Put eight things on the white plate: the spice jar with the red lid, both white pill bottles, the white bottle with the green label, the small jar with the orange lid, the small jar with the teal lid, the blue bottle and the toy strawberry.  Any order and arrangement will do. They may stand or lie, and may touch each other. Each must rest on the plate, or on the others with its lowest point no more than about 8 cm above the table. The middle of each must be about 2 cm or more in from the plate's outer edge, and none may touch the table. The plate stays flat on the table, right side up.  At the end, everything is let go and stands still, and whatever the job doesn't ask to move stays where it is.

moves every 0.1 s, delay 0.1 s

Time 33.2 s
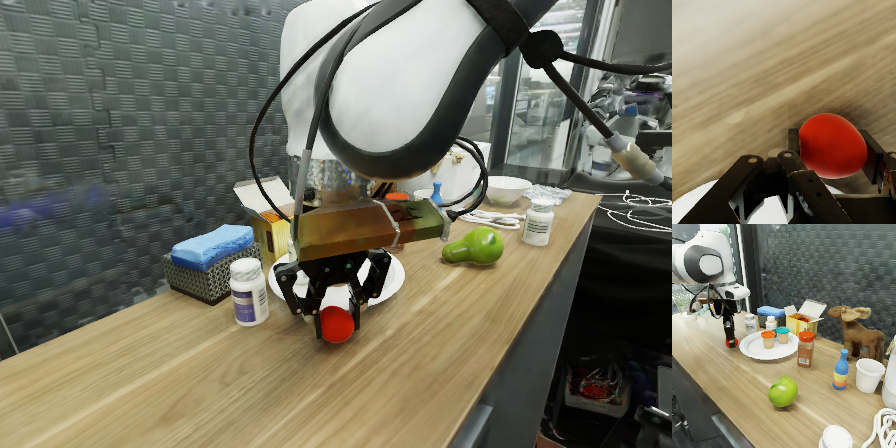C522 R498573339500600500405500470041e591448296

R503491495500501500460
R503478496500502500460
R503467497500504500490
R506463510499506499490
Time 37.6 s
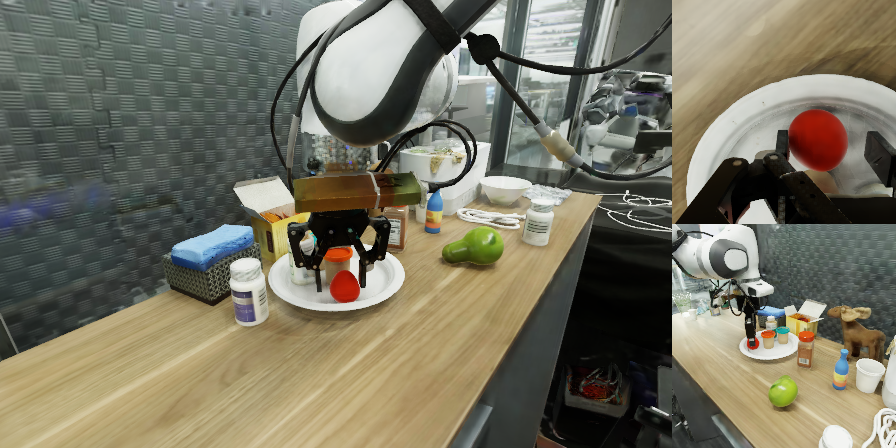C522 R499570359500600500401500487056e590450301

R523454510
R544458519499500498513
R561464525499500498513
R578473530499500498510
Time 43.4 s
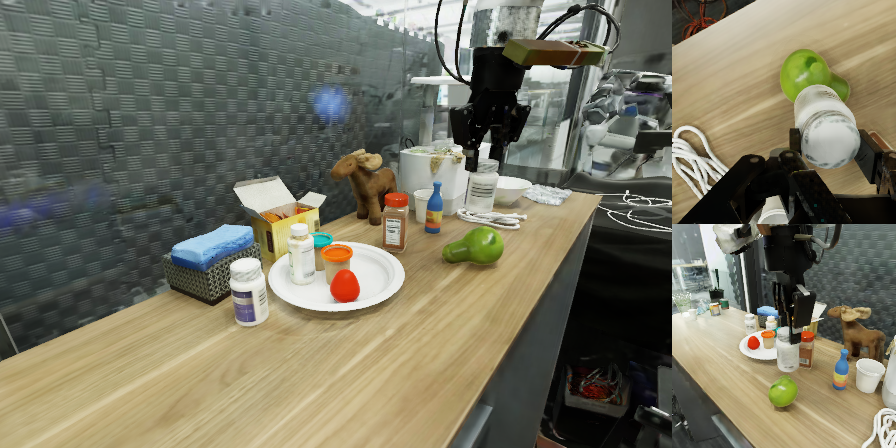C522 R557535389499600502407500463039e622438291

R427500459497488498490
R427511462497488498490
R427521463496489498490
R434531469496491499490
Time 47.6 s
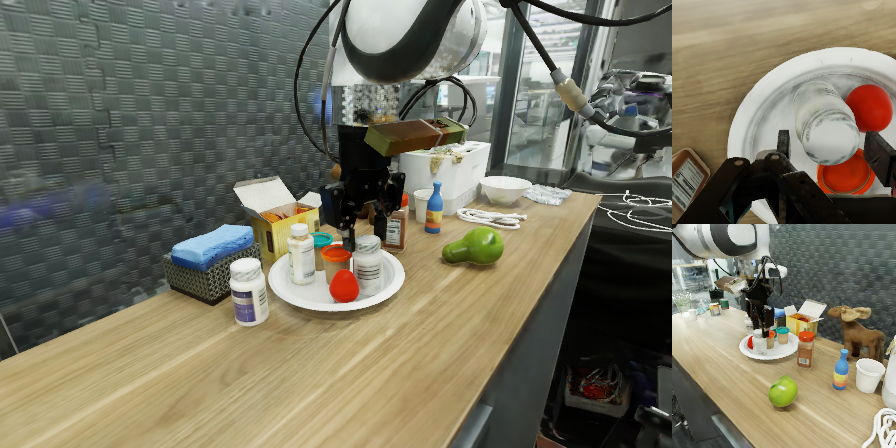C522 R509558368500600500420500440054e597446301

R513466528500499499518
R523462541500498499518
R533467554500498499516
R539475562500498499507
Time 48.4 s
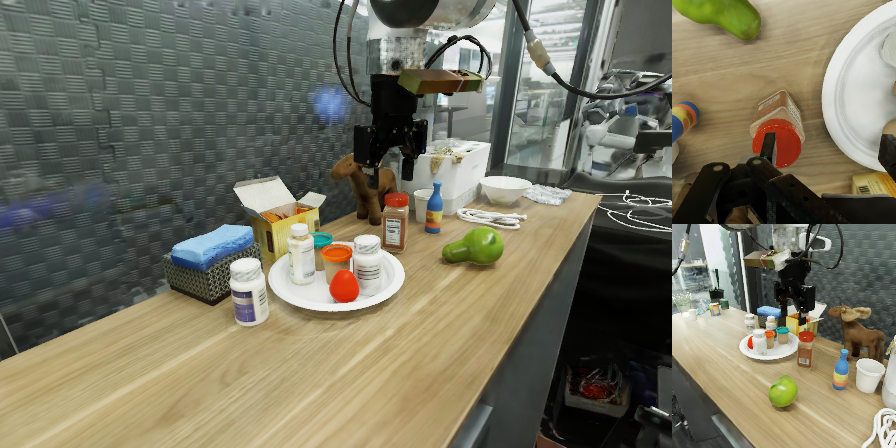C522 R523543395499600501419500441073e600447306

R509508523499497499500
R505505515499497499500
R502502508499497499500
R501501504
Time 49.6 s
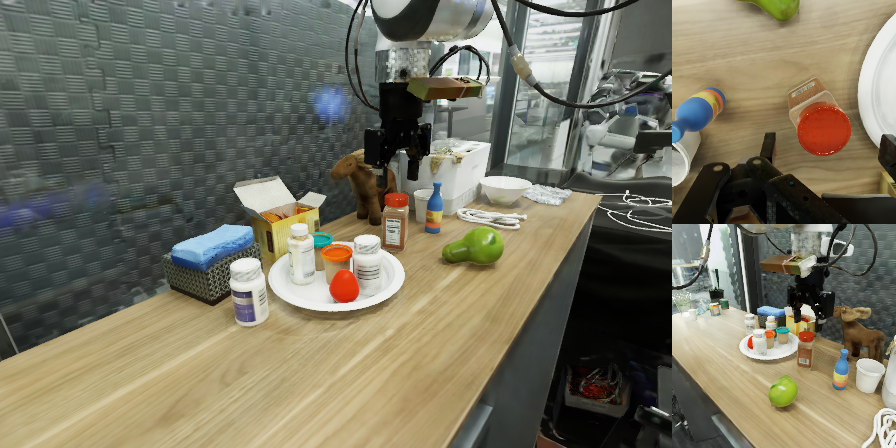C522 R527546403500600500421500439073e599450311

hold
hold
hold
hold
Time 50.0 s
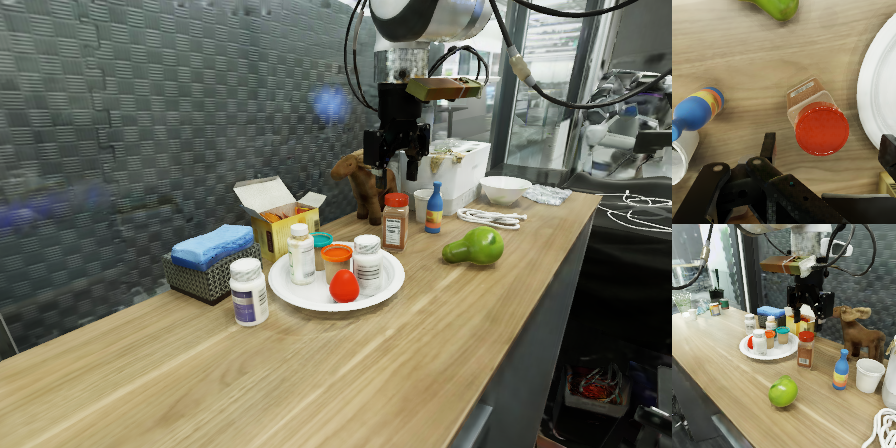C522 R527546403501600500421500439073e598450311

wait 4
R499506500
R499512501
R499520501
R498526502
R498525503501500501460
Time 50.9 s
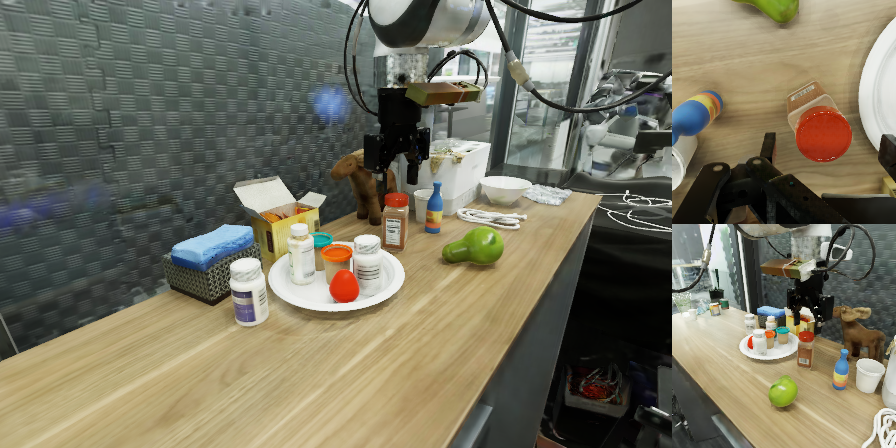C522 R527549402501600499421500439073e597451311

R497522503502500502460
R498515503502500502460
R499508502502500502460
R500503501502500502460
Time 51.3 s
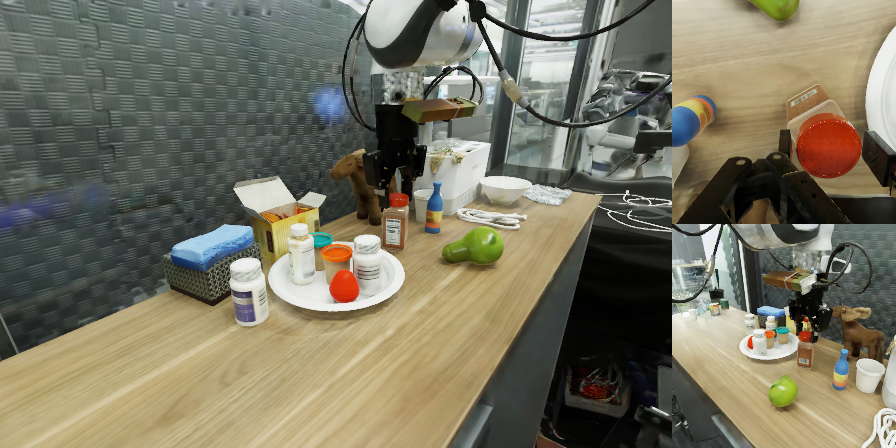C522 R527554403502600498421501439048e596452313

R500501501502500502460
R501495499502500502460
R502489498502500502460
R498476491502500502490
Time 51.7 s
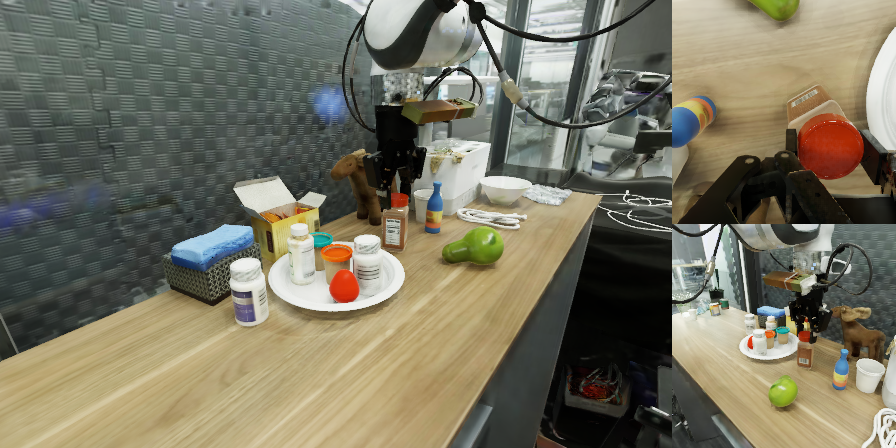C522 R527554403502600498421501439044e596452313

R495464483502500502490
R483459467
R473459453
R467474446
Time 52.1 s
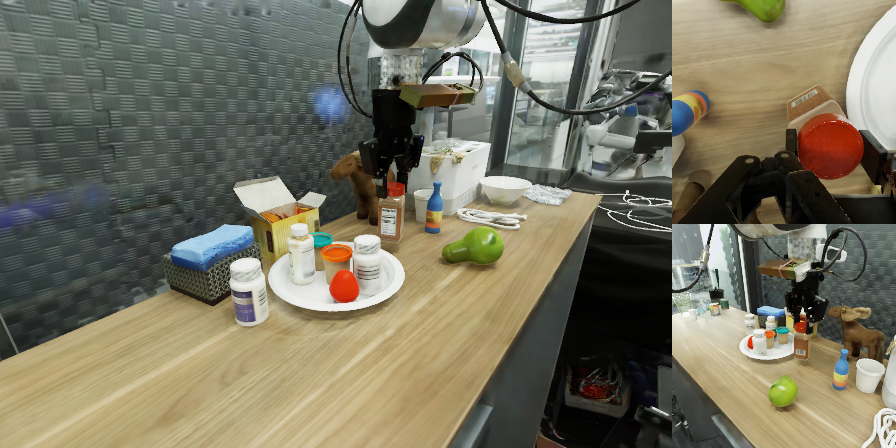C522 R523547399501600499421500438044e597450310

R465490445
R475508456
R486520467
R497522481502502499490
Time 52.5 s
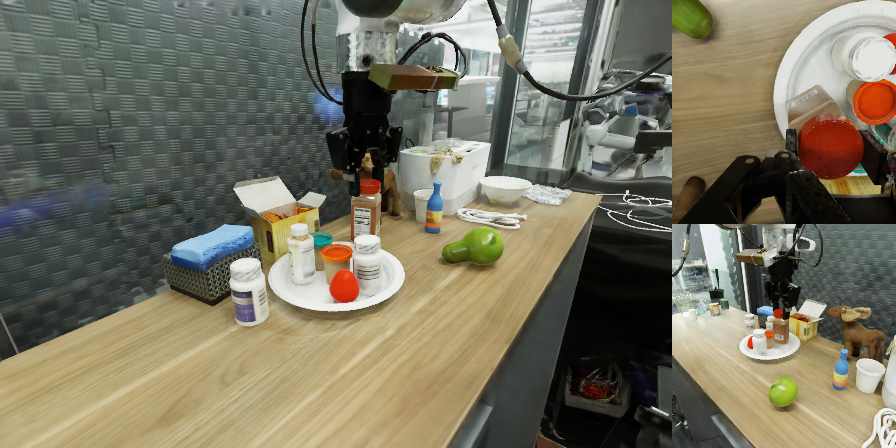C522 R511543383500600497421498438044e596448305

R500522492504502500490
R502518498504502501490
R501515499504501501490
R501511499504501501490
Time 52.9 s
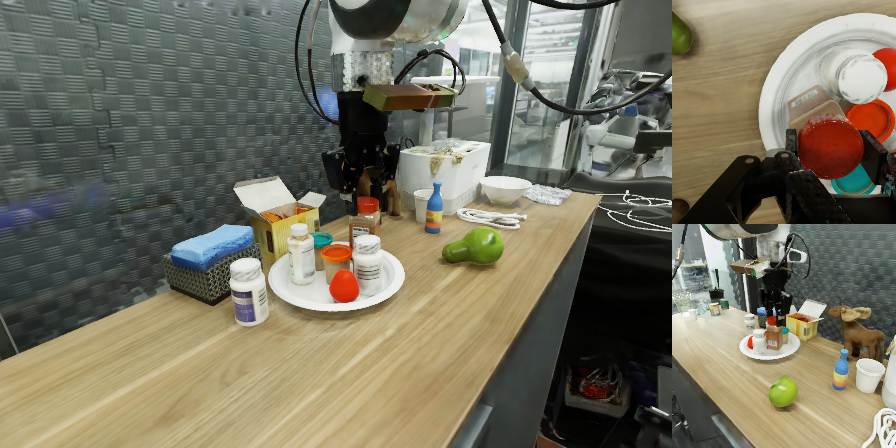C522 R510549379501600496421499439044e595449304

R500508500504501501490
R500505500504501501490
R500503500504501501490
R500502501504501502490
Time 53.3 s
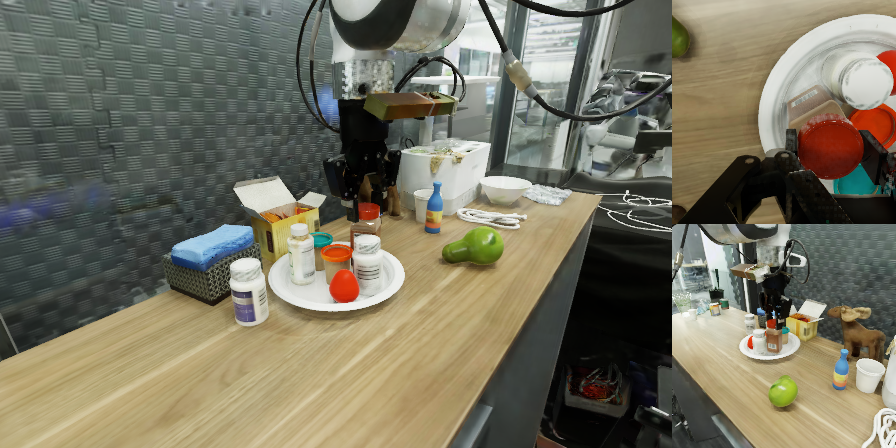C522 R510551379502600496421499439044e595449305

R499502501504501502490
R500502500504501501490
R501501499503501501490
R502499499
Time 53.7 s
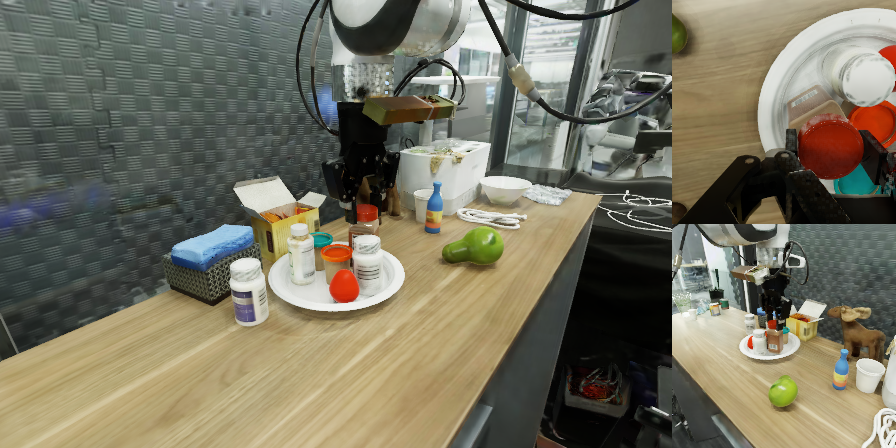C522 R510552380501600499421500439044e595449304

R503497499
R504496499
R503496500
R502498500
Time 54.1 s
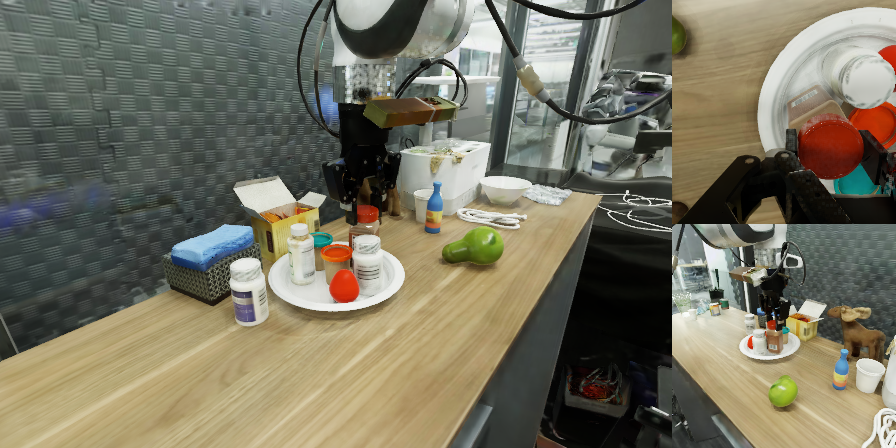C522 R510552379500600500420500439044e596448304

hold
hold
R499502500
R499501501
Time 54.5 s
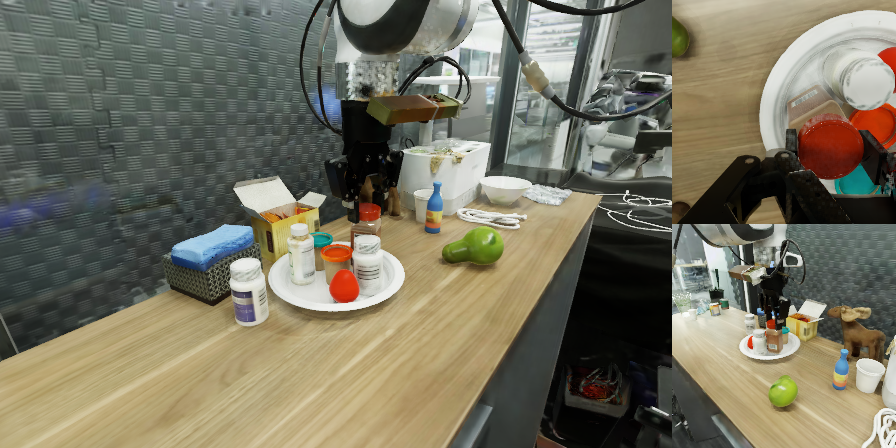C522 R511551379500600500420500440044e596448304

R499501501
R499501502
R498505502
R497510503
R497512503
R497513503
R497510503500500500515
R497507503500500500515
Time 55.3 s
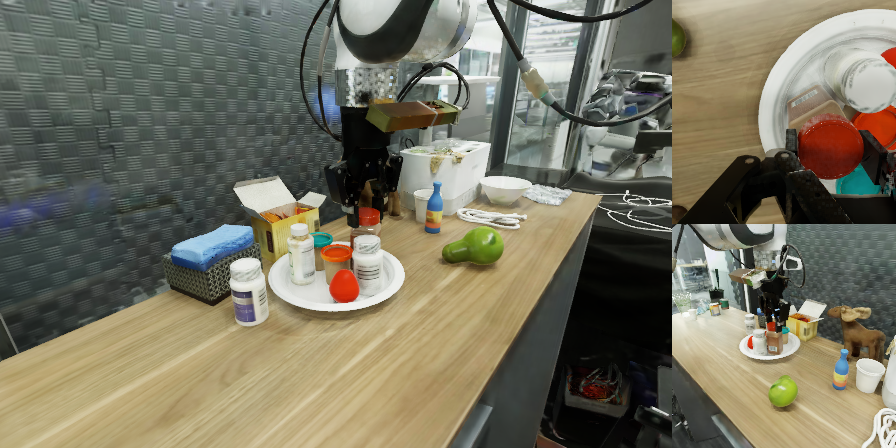C522 R511553379500600500420500440044e596448304

R497499502500500500515
R498494502500499499510
R501482506
R505469510500498499500
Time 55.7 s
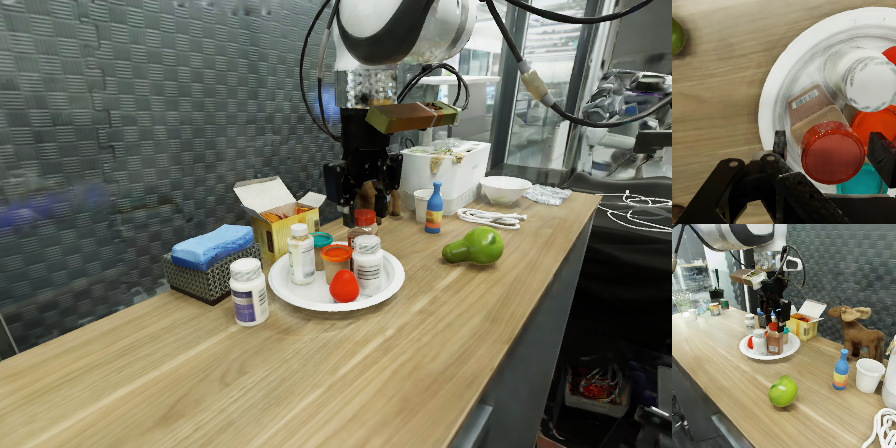C522 R510553380500600501420500439059e596448304

R519463522499497499489
R533461533498495499489
R550470548498493498491
R561480557498491498500
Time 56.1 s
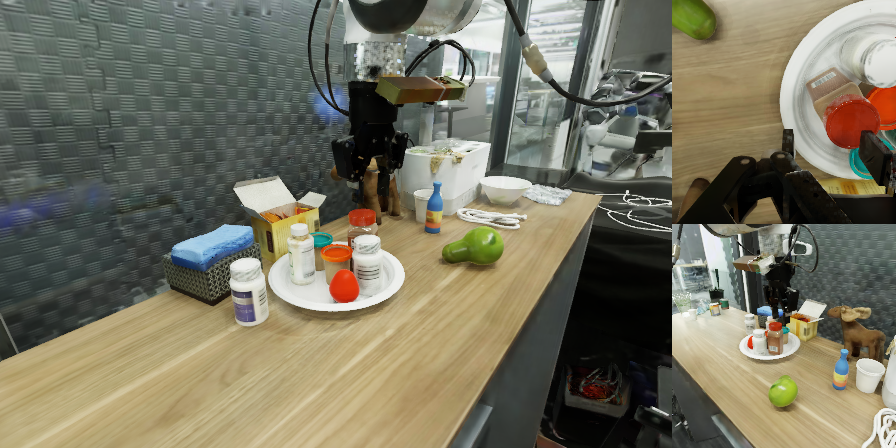C522 R515544387499600502422500438048e599447304

R565493561497490498500
R564502561497489498500
R556508555496490498500
R547513550496491499500
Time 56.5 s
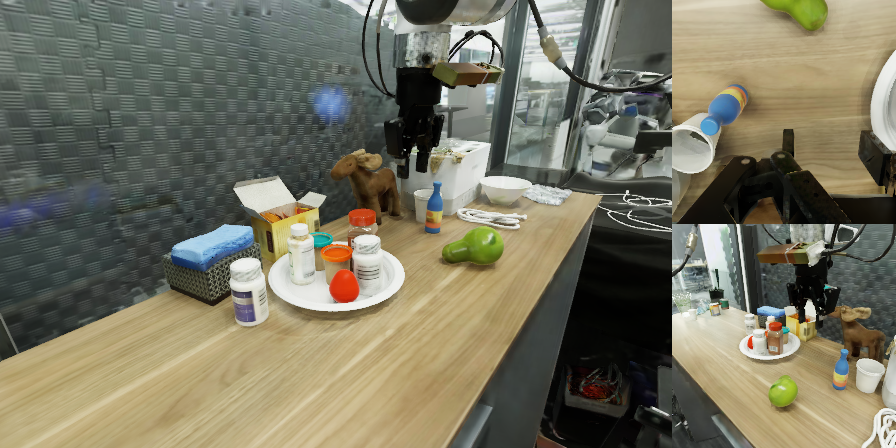C522 R537541406500600504426502432048e604447308

R533513540496493500500
R524512534496494500500
R512509524496495500500
R505505517497496500500
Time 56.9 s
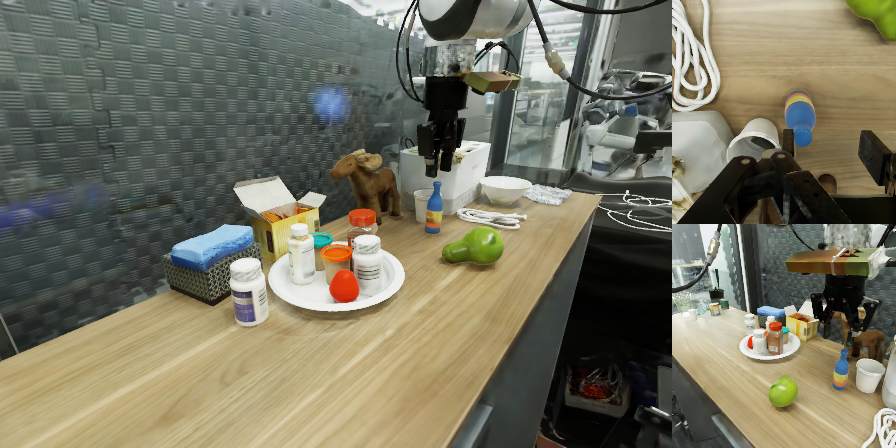C522 R551544418500600503430502429048e605449313

R498503509497497500500
R495501505497497501500
R495500503497498501500
R495500502497498501500
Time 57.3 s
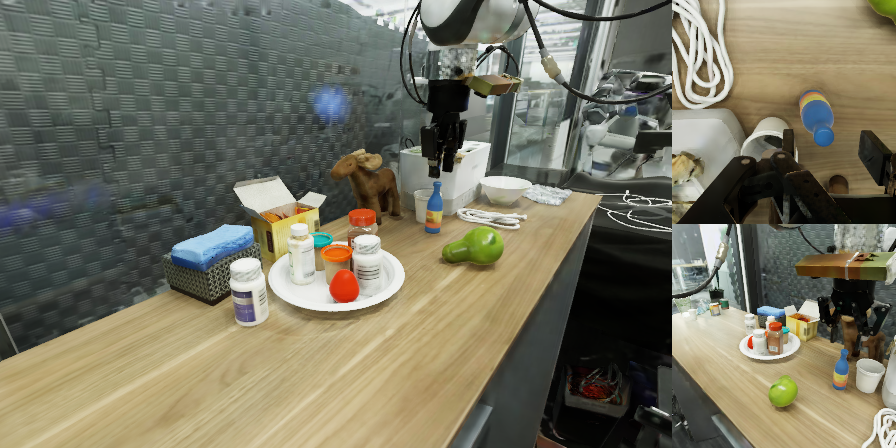C522 R552545421501600503431502428048e605450315

R496501502497498500500
R496501502497498500500
R497501502497498500500
R497501502
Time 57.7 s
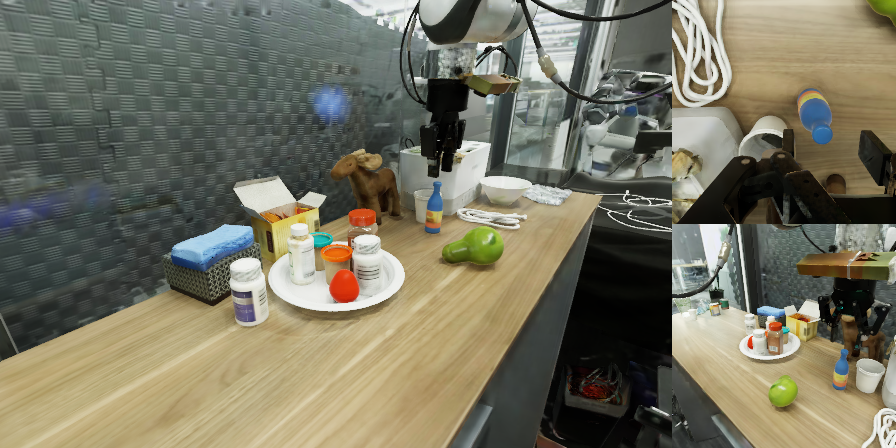C522 R552545421500600501432501427048e604450316

R498501501
hold
hold
hold
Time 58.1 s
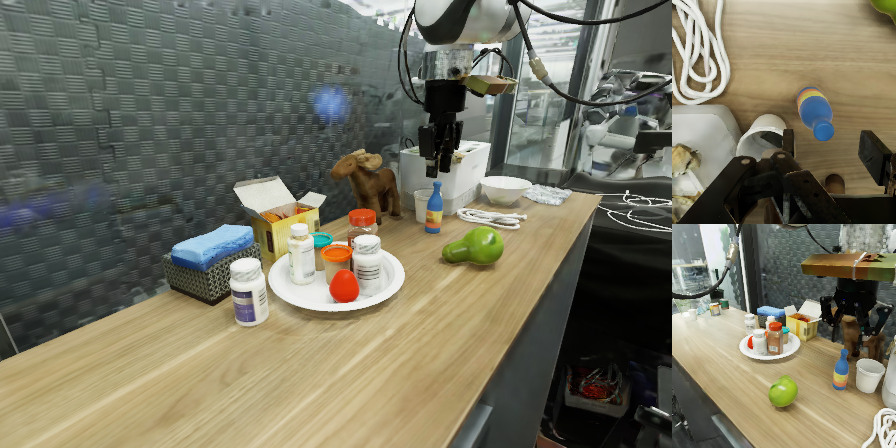C522 R551545422500600500433500426048e603451317

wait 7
R500506499
R500513500
R499522500
R499529501
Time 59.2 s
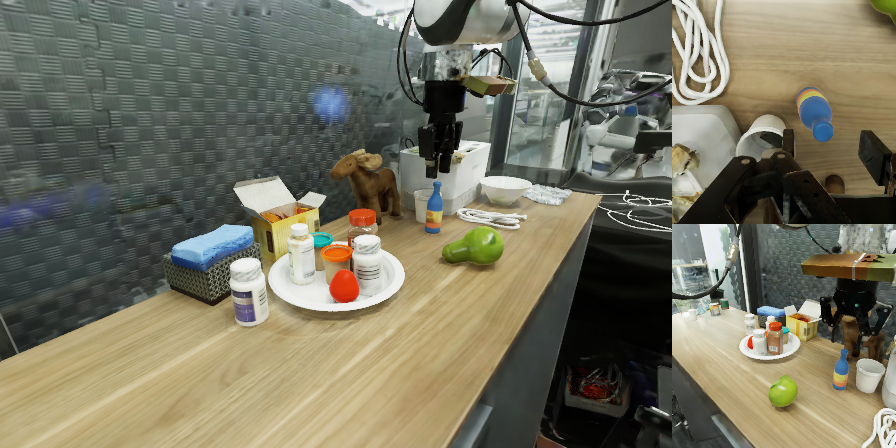C522 R551546422501600499433500426048e603452317

R498529503501500501460
R498526504502500501460
R498518504502500501460
R498511504502500501464
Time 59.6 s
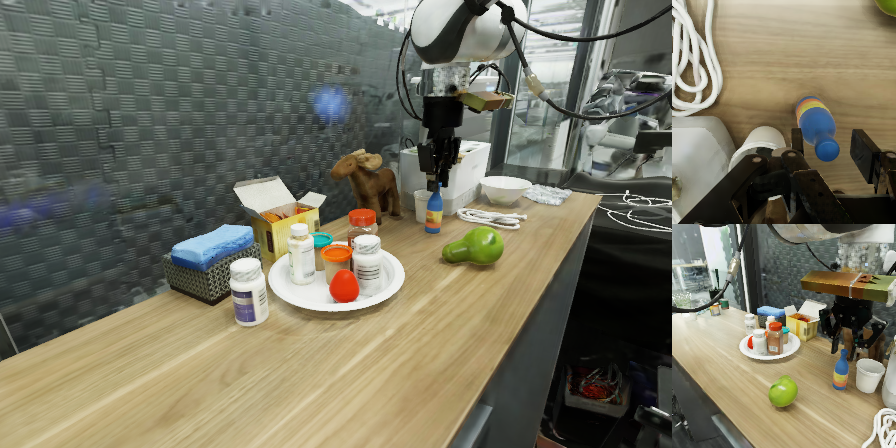C522 R551553421502600498432499426032e601453319

R498506503503500502473
R498503503503500502481
R497498501503500502483
R497493499502500502483
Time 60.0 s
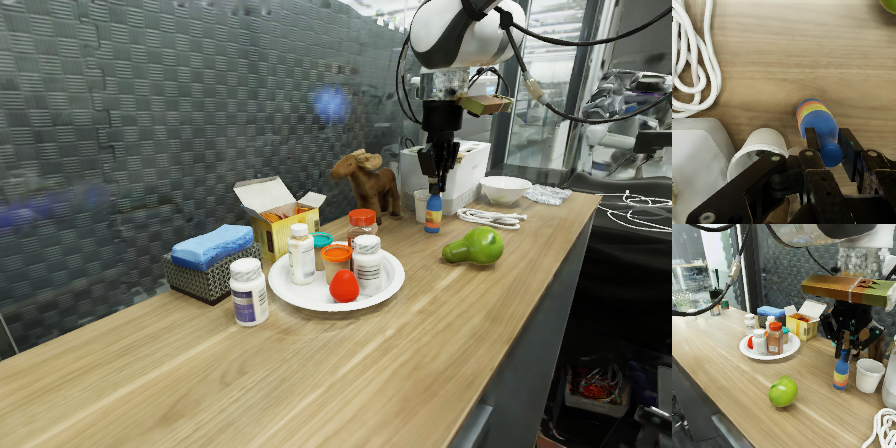C522 R551554421502600498432500426017e601453319

R486480495502500502483
R476468490
R458457482
R445451475
R434453469
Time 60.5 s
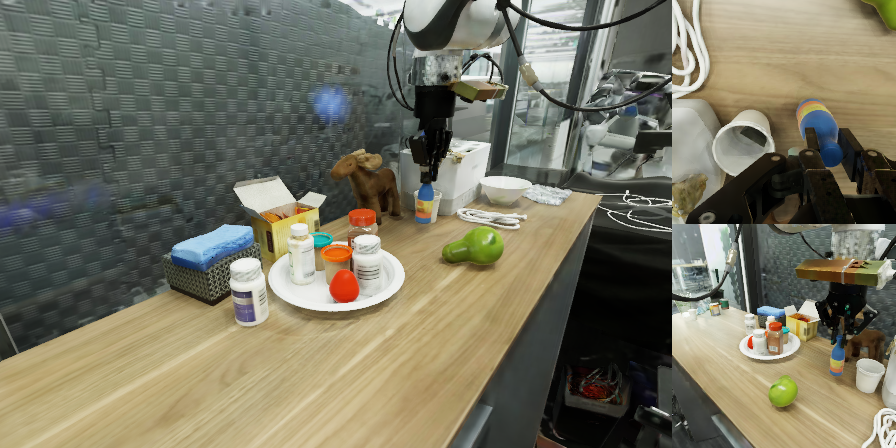C522 R544546419500600499433499425017e600452316

R429459465
R430474463
R433487462501502498490
R443508464501502498490
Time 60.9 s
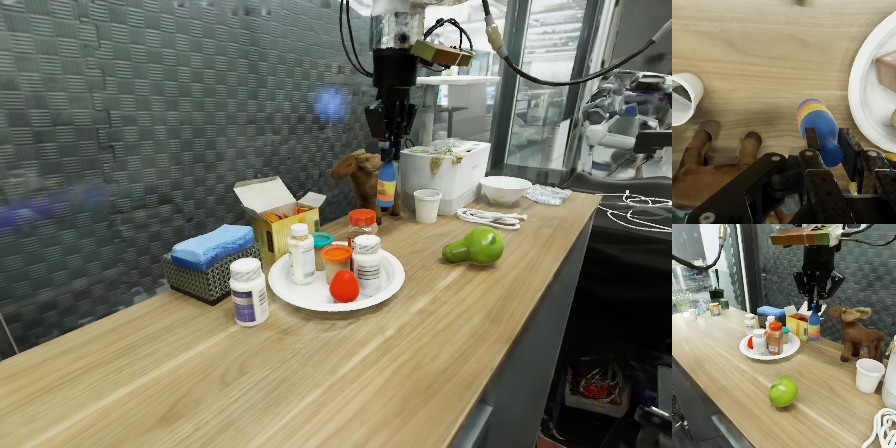C522 R522533406498600499434498425017e596452312

R451524467502502497490
R465536474502503497490
R474541481503503498490
R483539488503502499490
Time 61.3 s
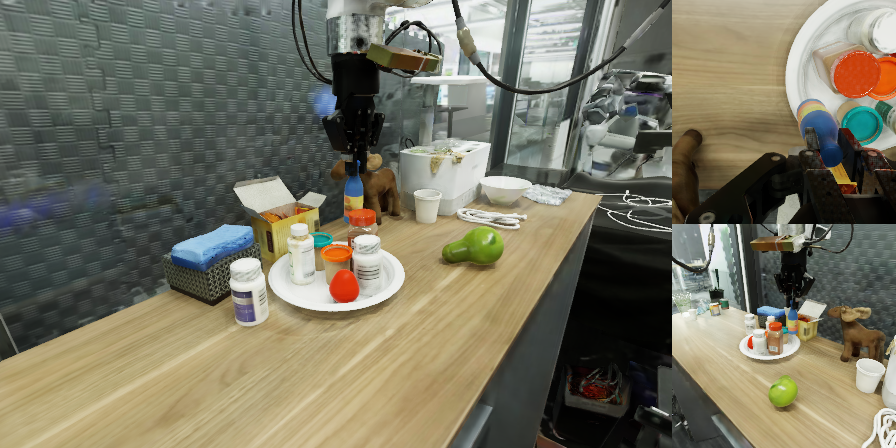C522 R507538393500600497434498425017e591453310

R491535492504502500490
R495527495504502500490
R497520497504502501490
R498515498504502501490
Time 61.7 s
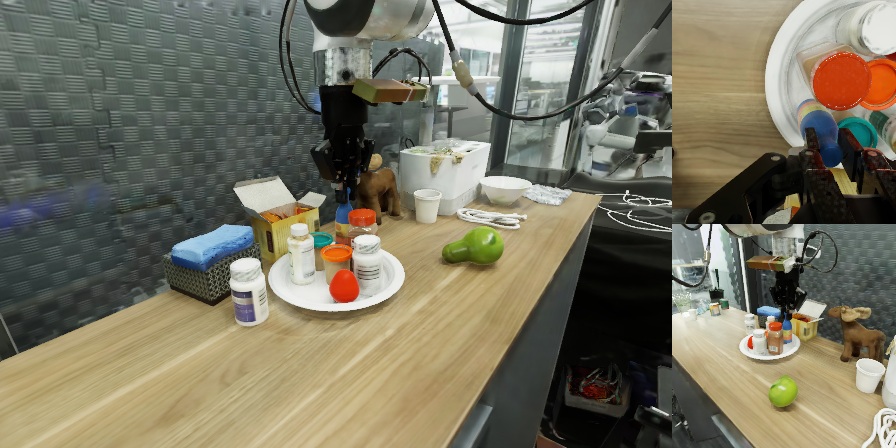C522 R503547389501600497433498425017e589455310

R498512499503502501490
R499510499503502501490
R498509499503502501490
R498507500503501501490
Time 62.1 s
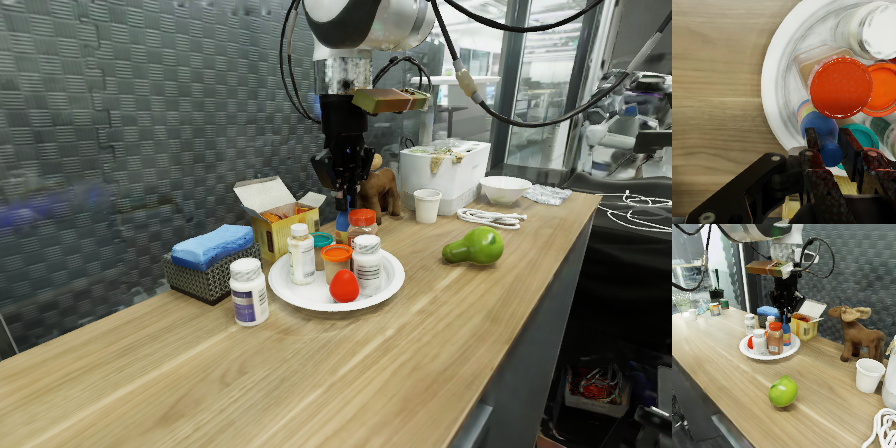C522 R503550388501600497433498426017e588455310

R498506500503501501490
R498505501504501501490
R498504502504501501490
R498504502504501501490
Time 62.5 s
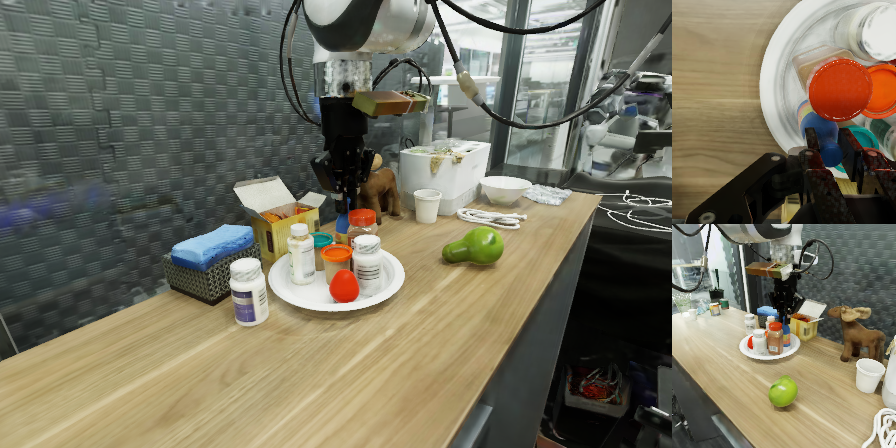C522 R503550388501600497433498426017e588455310

R498504501503502501490
R499503500
hold
hold
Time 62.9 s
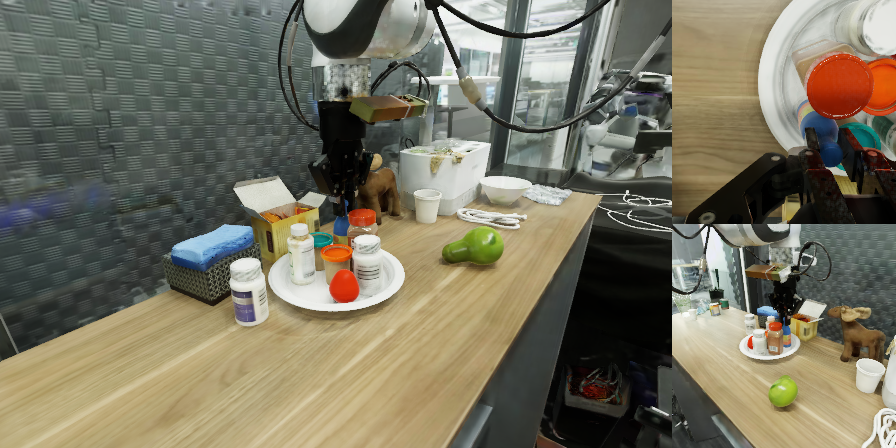C522 R502552388500600499432500426017e588455310

R502498500
R503497500
R502498500
hold
